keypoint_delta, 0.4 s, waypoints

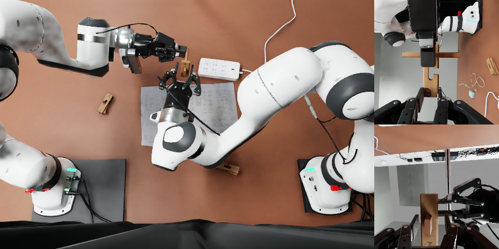R 1 785 478, 18 4 98, -98 -1 18, 48. L -5 788 541, 99 0 -17, -1 100 -3, 27. Camera 1102, 1 94 33, 100 -1 0

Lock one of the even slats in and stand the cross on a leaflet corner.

R497501431498512499507522497 L500500500500474501500526499
